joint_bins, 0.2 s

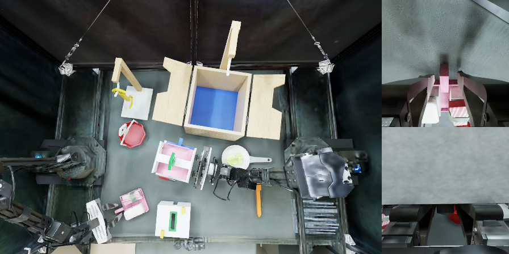R joints 8 28 36 23 -77 -9, 2 61 154, 24 96 15, 97 -24 -1, 22. L joints -71 2 53 31 41 62, -196 311 18, 14 -32 -94, 92 39 1, 29. Camera -1 1 881, 17 2 -98, 0 -100 -2

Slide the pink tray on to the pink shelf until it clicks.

128 127 128 127 128 128 0 126 128 127 127 129 129 109
